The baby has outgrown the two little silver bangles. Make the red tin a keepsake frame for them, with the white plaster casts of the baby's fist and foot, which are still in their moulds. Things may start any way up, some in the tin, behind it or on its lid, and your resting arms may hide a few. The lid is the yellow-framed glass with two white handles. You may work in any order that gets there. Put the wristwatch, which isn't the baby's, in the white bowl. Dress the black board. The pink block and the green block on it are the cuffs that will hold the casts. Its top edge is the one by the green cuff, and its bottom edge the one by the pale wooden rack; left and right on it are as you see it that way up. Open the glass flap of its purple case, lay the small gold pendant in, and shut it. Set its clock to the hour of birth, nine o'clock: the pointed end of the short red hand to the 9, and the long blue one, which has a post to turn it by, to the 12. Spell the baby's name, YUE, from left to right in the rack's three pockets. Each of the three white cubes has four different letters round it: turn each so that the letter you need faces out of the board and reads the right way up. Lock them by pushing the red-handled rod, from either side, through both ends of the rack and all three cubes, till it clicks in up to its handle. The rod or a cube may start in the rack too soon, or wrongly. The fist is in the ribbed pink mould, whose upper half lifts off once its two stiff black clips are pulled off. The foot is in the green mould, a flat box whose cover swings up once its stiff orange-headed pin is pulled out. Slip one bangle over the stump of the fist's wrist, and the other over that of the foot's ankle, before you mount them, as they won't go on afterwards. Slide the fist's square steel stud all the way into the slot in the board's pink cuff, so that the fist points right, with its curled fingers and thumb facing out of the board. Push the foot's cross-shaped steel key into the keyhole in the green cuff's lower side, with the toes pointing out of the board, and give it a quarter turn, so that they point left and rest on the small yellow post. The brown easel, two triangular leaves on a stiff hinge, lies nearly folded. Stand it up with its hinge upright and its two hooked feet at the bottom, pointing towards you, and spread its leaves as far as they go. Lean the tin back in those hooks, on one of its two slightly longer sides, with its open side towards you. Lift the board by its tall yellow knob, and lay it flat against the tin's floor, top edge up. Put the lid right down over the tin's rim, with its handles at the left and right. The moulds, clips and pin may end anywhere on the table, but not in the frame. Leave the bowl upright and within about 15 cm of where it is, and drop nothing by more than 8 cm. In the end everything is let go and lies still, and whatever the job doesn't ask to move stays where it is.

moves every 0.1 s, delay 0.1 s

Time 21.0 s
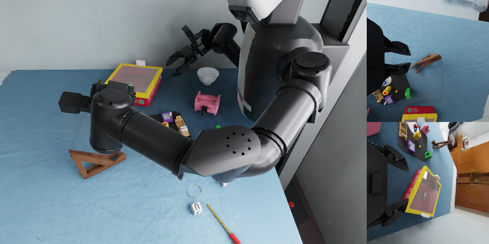C543 R478653506421556475468497595093e598647500 L442642370470594515499484599024e524588319

L499512507497494497500e495492504
L499513505496494496500
L500513507497494496500
L498511507497494497500
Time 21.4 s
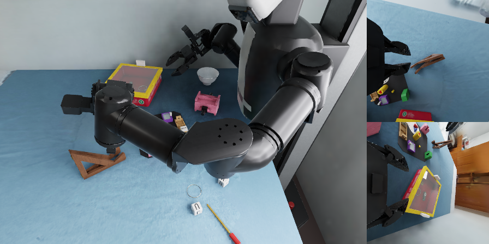C543 R478653506421556475468497595093e598647500 L442647373474596509489488599024e522587322

L499513507498494498500
L498514507498494498500e495494505
L499514506497495498500e494491506
L498512506496495499500
